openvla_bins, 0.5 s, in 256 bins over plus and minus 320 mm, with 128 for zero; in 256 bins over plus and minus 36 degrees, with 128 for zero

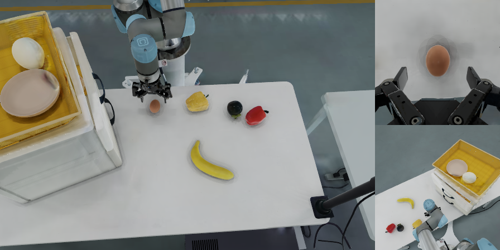R -134 -96 1078, -1 47 88, -100 -4 1, 89. Camera 973, 1 -47 -88

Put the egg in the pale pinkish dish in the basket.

128 133 137 127 130 132 215
